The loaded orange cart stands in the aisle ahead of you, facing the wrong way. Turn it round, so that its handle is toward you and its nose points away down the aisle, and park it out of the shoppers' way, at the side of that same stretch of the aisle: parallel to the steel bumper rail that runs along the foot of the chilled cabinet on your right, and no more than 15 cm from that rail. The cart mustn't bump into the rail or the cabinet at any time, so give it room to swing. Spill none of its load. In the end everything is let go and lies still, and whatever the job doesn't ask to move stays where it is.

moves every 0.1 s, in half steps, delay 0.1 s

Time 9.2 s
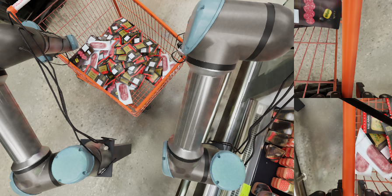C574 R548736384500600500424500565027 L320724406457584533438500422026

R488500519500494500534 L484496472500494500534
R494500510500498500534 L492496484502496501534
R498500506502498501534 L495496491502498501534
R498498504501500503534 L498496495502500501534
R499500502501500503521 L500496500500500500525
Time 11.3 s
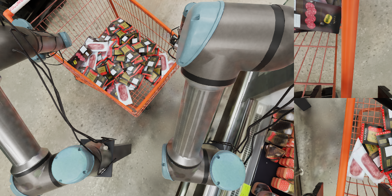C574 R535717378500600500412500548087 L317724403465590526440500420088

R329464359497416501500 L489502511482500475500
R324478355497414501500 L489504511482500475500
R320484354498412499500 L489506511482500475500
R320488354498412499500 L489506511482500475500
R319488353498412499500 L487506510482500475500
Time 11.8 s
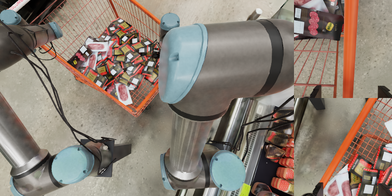C574 R509712358500600498400500506087 L315724405477596518440500420088

R320490354498412499500 L487506510481500477500
R320490354498412499500 L488506508481500477500
R321490352500412500500 L490506509481500477500
R321490352500412500500 L490506509482500475500
R321490352498412499500 L490506509482500475500
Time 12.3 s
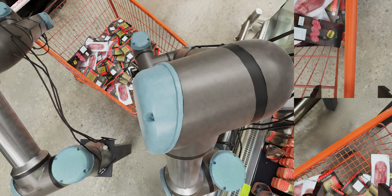C574 R482711336501600497408500461087 L313724406489599508440500420088

R323492353498412499500 L490506509482500475500
R323492353498412499500 L490504509482500475500
R339504370500426500500 L490504509483500478500
R356520382500440500500 L491504507484500480500
R395532413501460498500 L491504505487500484500
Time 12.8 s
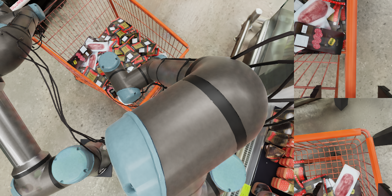C574 R456710316502600497433499426087 L312724408501600499440500420088

R428540440501476498500 L494504504490500487500
R456532464501488498500 L495504502493500491500
R478522480 L497506501495500496500
R489514489 L498506499
R495508496 L498506499
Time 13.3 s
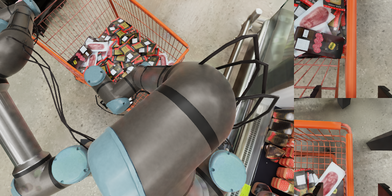C574 R447715308503600498440500420087 L311725409506600495440500420088

R497504497 L499504497
L499504497
hold
hold
hold
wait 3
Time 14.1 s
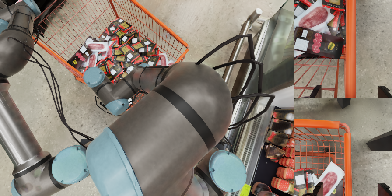C574 R447715308503600498440500420087 L311725408506600495440499420088

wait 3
R501528498
R501554498
R501580498500500500485 L499498502501500498485
R501596498500500500485 L500498500501500498485
R501590498500500500460 L500498500501500498460
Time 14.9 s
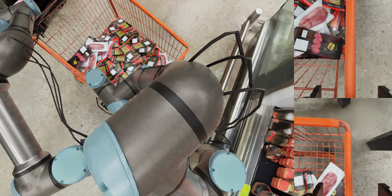C574 R447722308503600498440500420087 L311725408507600495440500420088

R501580498500500500460 L500498500500500500460
R503556499500500500460 L499500497500500500460
R504536502500500500460 L497500497500500500460
R505520504500500500466 L497500497500500500462
R505510504500500500478 L496500494500500500475
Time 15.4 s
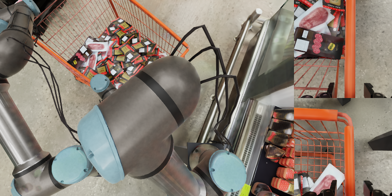C574 R447731308503600498440500420042 L311725408507600495440500420047

R506506507500500500488 L496502494500500500483
R506502507500500500492 L497502492500500500490
R511502505 L500502489
R516502504500498500500 L505500487500498500500
R527502503500496500500 L510500480500496500500
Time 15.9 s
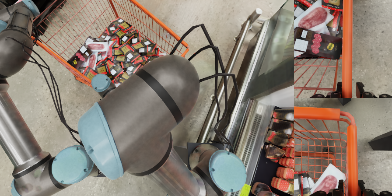C574 R448731309503600498441500420025 L311725407507600495440500420026

R537500505500494500500 L515502474500494500500
R552500506500492500500 L522502464499492502500
R560498506500492500500 L528502458499490502500
R572498508500490500500 L534502449499488502500
R580498510500488500500 L541502443499488502500
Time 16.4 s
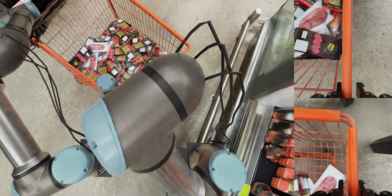C574 R454732309503600498444500417025 L314725403507600496443500418026

R587498510500488500500 L545502439500486500500
R590498512500486500500 L548502438500486500500
R592498512500486500500 L550502436500486500500
R593498515500486500500 L551502435498486499500
R593500515500486500500 L553502435498486499500
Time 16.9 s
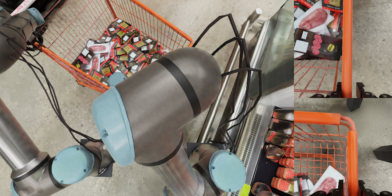C574 R466732310503600497449499414025 L320725395507600496448501414026

R594500518501486498500 L553502435498486499500
R594498518503486499500 L555502436498484499500
R596498520503486499500 L557504437500484500500
R596498520502486501500 L557504435500484500500
R597498523502486501500 L559504436499484502500
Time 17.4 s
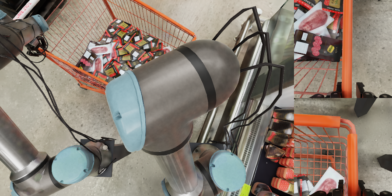C574 R481732312503600498456500410025 L329725385508600497456501410026

R594498524500486500500 L561504437499486502500
R593498526500486500500 L561502437497486501500
R592498528500484500500 L560502438498486499500
R594498530500484500500 L562502439498484499500
R594498530502484501500 L564502440498484499500
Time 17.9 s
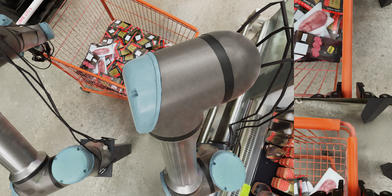C574 R494732315503600498462499407025 L337725377508600497462500407026

R595498533503484499500 L564502440500484500500
R595498533503486499500 L566502441500484500500
R594498535503486499500 L566504441500484500500
R593498537502486501500 L568504442498484499500
R594498539500486500500 L570504442498484499500
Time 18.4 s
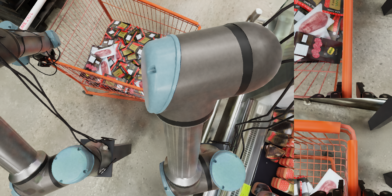C574 R509732320503600498471499404025 L347725368508600498471501404026

R593498541500484500500 L571504443498484499500
R593498541500484500500 L571502443498484499500
R593498543502484501500 L573502444499484502500
R593498543503484499500 L573502444499484502500
R592498545503484499500 L574502446499484502500
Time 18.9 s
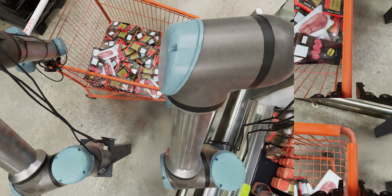C574 R522732325503600498479499402025 L357725360508600499479501402026

R591500547503484499500 L574502446500484500500
R592500549500484500500 L576504447498484499500
R591500551500484500500 L578504448498484499500
R591500553500484500500 L577504450498484499500
R590500555500484500500 L579502451498484499500
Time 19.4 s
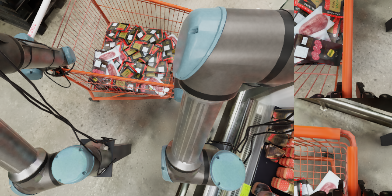C574 R534732331503600499486499401025 L367725354508600499486501401026

R589500557502484501500 L581502451498484499500
R589498557502484501500 L581502451498484499500
R588498558502484501500 L582502454500484500500
R588498560502484501500 L584502455500484500500
R587498562501484498500 L584502455500484500500
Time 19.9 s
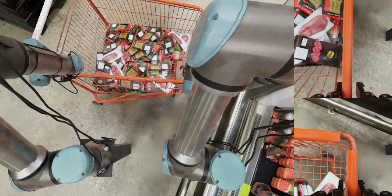C574 R549732340503600499495499400025 L380725347508600500495501400026

R586498564501484498500 L585502457498484499500
R585500566501484498500 L585502457498484499500
R585500566500484500500 L587502458498484499500
R584500568500484500500 L589502459498484499500
R584498570502484501500 L588502461499482502500
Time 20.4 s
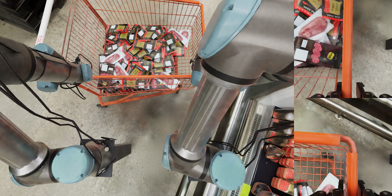C574 R560732348504600499503499400025 L392724342508600501502501400026

R583498571502484501500 L590502462499482502500
R580498572502484501500 L589502463499482502500
R580498574502482501500 L591502464500482500500
R580500574500482500500 L590502466498484499500
R579500576500482500500 L592502467498484499500
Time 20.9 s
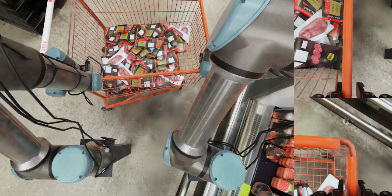C574 R572732358503600500511499401025 L405724337508600502512501401026

R578500578500482500500 L593502469498484499500
R575498579501484498500 L595502470498482499500
R575498581503484499500 L594502472500482500500
R574498583503484499500 L596502473500482500500
R573498585502482501500 L595502475500482500500
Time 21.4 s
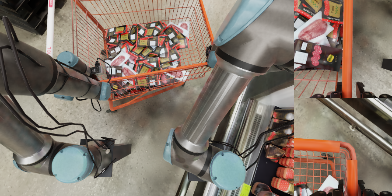C574 R584732370504600500521499402025 L420724333508600502521501402026

R570498586502482501500 L597502475498482499500
R570498588500482500500 L596502477498482499500
R563498583500484500500 L591502479498484499500
R558500578500484500500 L586502482500484500500
R547500563500488500500 L569502485499488502500
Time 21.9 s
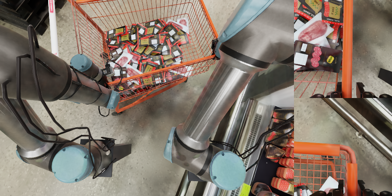C574 R593732381503600500529499404025 L433725331508600503529500404026

R536500550500490500500 L553502487499490502500
R524500532502494501500 L534502492499494502500
R514500519 L519502495
R509500510 L510502498
R504500506 L505500498
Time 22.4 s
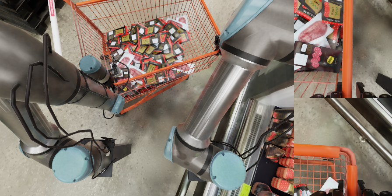C574 R599732388503600501534499406025 L441725329507600503534501406026

R502500505
R502500505
R500498504
R500498504
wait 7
R498502504
R498504506
R500504511 L504500500
R502504516 L508500501
R506502526500498500500 L516500502500498500500
R510502534500496500500 L523500503500496500500
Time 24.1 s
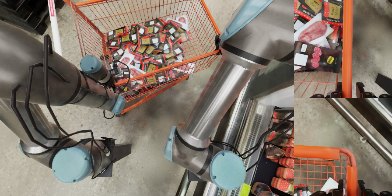C574 R599732389503600501534500406025 L442724329507600503534500406026

R514500545500494500500 L531500504500494500500
R515500552500492500500 L534502506498492499500
R517500557500490500500 L541502506498492499500
R520500562500490500500 L543502507498490499500
R519500564500490500500 L544502508500490500500
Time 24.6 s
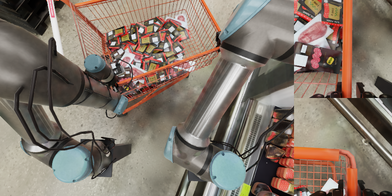C574 R602733396503600501537500407025 L447724331508600503537500407026

R518500566500490500500 L544502508500490500500
R518500566500490500500 L544502508500490500500
R516500565500490500500 L544502510500490500500
R515500567500490500500 L544502510500490500500
R515500567500490500500 L544502510500490500500
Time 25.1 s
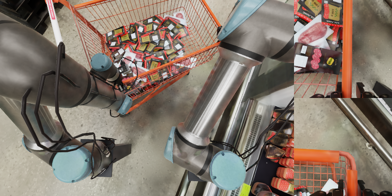C574 R605733405503600501542499409025 L453724332508600504542500409026

R515500567500488500500 L544502510500490500500
R514500566502488501500 L544502510500490500500
R513500568502488501500 L545502512500490500500
R513500568502490501500 L545502512497490501500
R511500567500490500500 L545502512497490501500
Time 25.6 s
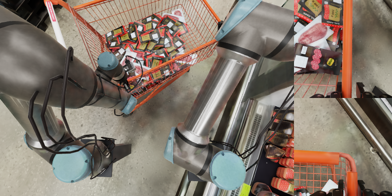C574 R608733414503600501546500411025 L459724334507600504546501411026

R510500569500490500500 L544502514497490501500
R510500569500490500500 L544502514500490500500
R508500568500490500500 L544502514500490500500
R508500568500490500500 L544502514500490500500
R508500568500490500500 L544502514500490500500
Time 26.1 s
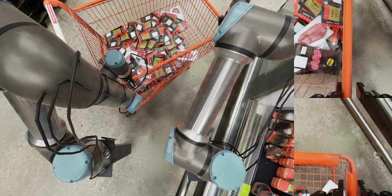C574 R610733425503600501551500414025 L467724336507600504551500414026

R506500568500490500500 L544502514500490500500
R506500568500488500500 L543502516500490500500
R504500558500490500500 L538502514500492500500
R502500548500492500500 L530502510500494500500
R500500532500494500534 L520502508500496500534
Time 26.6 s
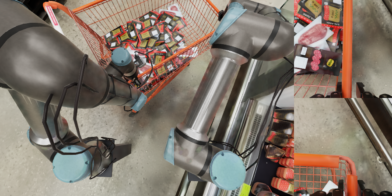C574 R612733434503600501555499417025 L473724339507600505556500417026

R499500519500496500534 L511504505500498500534
R498500510500498500534 L506504502500500500534
R498500506500498500534 L502504501499500502534
R500502500500500500522 L500502500499500502525
R498502499500500500507 L500502500499500502511
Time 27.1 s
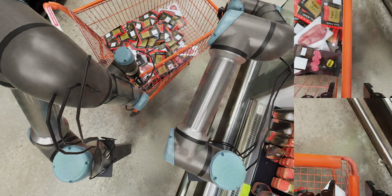C574 R612732437503600502556500417059 L474724339507600505556500417060

hold
hold
hold
hold
hold
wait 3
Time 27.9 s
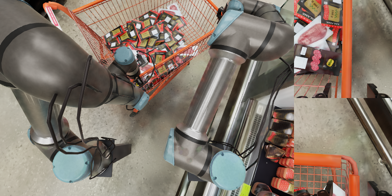C574 R611733436503600502556500417059 L474725339506600505556500417060

hold
R476496484500500500528 L499480502501500498528
R453496467500500500528 L497462501501500498528
R406492435500500500528 L488426504500500500528
R366488410500500500528 L475398507500498500528
R335488386500500500515 L455382514496482505519
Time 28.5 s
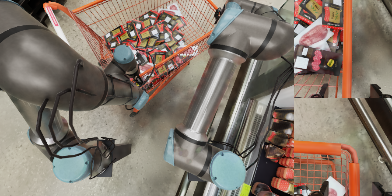C574 R606733433503600501556499417079 L474721340507600505556500417076

R315486371 L438376520492466508505
R304486362 L417382528489450511500
R299486358 L399392534488440512500
R297486357 L384406539486434514500
R295486356 L372420542484432513500
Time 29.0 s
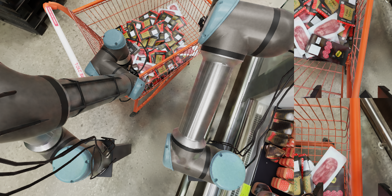C574 R576731412503600501556499417087 L463702344501600501572500431088

R295486356 L365432543482430512500
R295486356 L360440546482430512500
R297486357 L360444546481430509500
R297486357 L357446547479430509500
R297486357 L357448547480430507500
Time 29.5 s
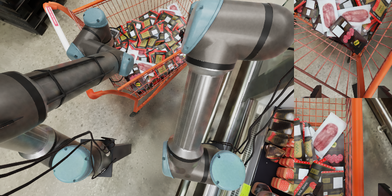C574 R545729391503600501556499417087 L442693351496600491592500461088

R297486357 L357450547478430506500
R297486357499500502500 L357450547479430504500
R297486357 L357450547478430502500
R297486357 L360450546478430500500
R295488356 L360450546477430499500
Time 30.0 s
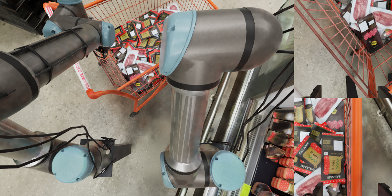C574 R514727370502600501556499417087 L421685358500598479600500497088

R295488356 L360450546477430497500
R295488356 L359450547477430497500
R297488357 L357454547478430495500
R297486357 L357456547479430493500
R312488368 L367472544483444493500
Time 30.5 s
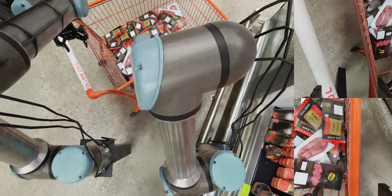C574 R486726351502600501556499417087 L403679364509595470596500529088

R326488378 L379488541489458495500
R363490402 L410506530493474497500
R394492428 L437518521496486498500
R430494454 L462518512498494499500
R459496474 L480514507
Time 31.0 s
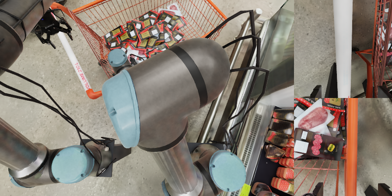C574 R461724333502600501556499417087 L386678370518593468587500549088

R478498486 L490508502
R490498494 L495504502
R496500498 L497502501
hold
R503500503
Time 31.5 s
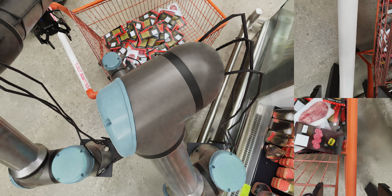C574 R458724331502600501556500417087 L385679371518593468587500549088

R505500504
R506500502
R504500502
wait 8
R499500502 L501526503
R501498503 L504550506
R503498503500502500485 L504576506500500500489
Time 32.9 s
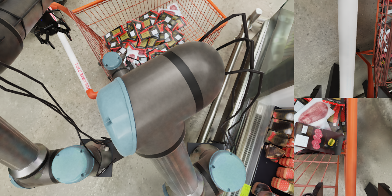C574 R459724331502600501556499417087 L385680371518593468587500549088

R503498503500502500485 L505596504498500499489
R504498506500502500460 L504590502498500499473
R505498504500502500460 L503582499498500499473
R506498502500500500460 L503558499500500500462
R504498500500500500460 L504538500500500500466
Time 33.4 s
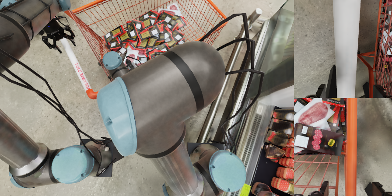C574 R459724332502600501556500417059 L385692371518593467587500549068

R505500498500500500466 L506522502500500500475
R505500498500500500478 L507512503500500500482
R505500498500500500488 L507508503500500500491
R506500496500500500492 L509506504
R510500496 L512504498
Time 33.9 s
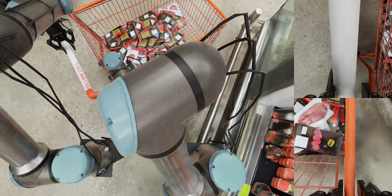C574 R460724331502600501556500417024 L386694372518593468587500549043

R515500495 L515504495498498499500
R526500496500498500500 L522504488
R535500493 L529502482498496499500
R550502490500494500500 L540500476501494498500
R559502488500494500500 L548500472501492498500
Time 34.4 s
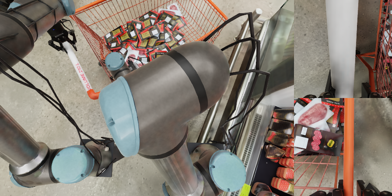C574 R463724330502600501556500417025 L389695370518593467587501550043

R571502486500492500500 L560500466501492498500
R580500484500490500500 L568500461501490498500
R594500483498490499500 L578500454501490498500
R603500482498488499500 L585500451500488500500
R614502482498488499500 L596500447500488500500
